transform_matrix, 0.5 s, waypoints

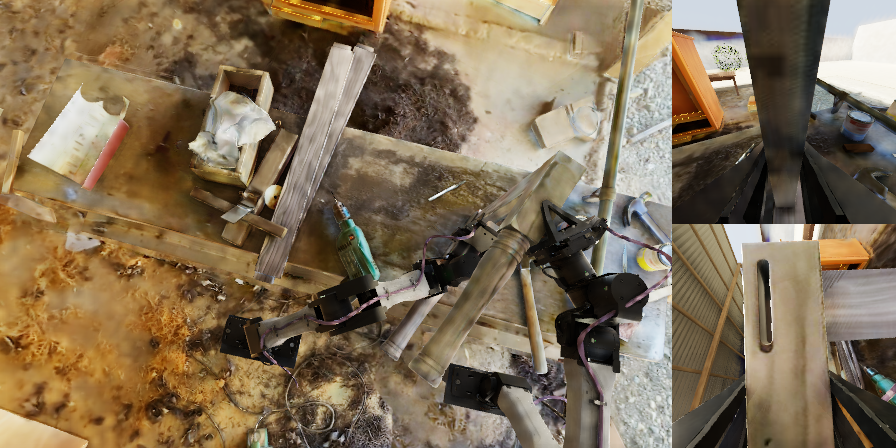R 358 -206 434, 81 58 -4, -5 0 -100, 59. L 406 -202 169, 89 -43 -12, -43 -90 0, 27. Camera 97 123 1138, 22 5 -97, 21 -98 0
right matrix: 0.578 -0.049 0.815 0.358 -0.816 -0.004 0.578 -0.206 -0.025 -0.999 -0.043 0.434; gripper: 0.059
left matrix: 0.110 -0.435 0.894 0.406 -0.057 -0.900 -0.431 -0.202 0.992 -0.004 -0.124 0.169; gripper: 0.027

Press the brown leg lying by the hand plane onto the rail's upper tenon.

right matrix: 0.588 0.069 0.806 0.357 -0.803 -0.065 0.592 -0.201 0.093 -0.996 0.018 0.456; gripper: 0.089
left matrix: 0.070 -0.435 0.898 0.405 0.031 -0.899 -0.437 -0.201 0.997 0.059 -0.049 0.201; gripper: 0.022
